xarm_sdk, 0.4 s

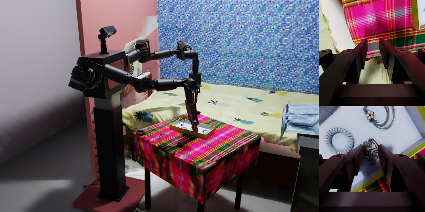R 561 72 23, 17 14 -98, 61 -79 0, 28. L 482 358 132, 1 0 -100, -57 -82 0, 24. Camera 930 -1681 847, -32 88 -34, 94 34 0
right.set_servo_cartesian([561.1, 71.6, 23.2, -179.8, -12.5, 37.9])
right.set_gripper_position(283)
left.set_servo_cartesian([482.2, 358.4, 131.5, -179.9, -0.5, -35.0])
left.set_gripper_position(238)

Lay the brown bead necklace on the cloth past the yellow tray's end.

right.set_servo_cartesian([560.6, 71.3, 21.7, -179.8, -12.5, 37.9])
right.set_gripper_position(402)
left.set_servo_cartesian([482.2, 358.5, 131.7, -179.9, -0.5, -35.1])
left.set_gripper_position(247)
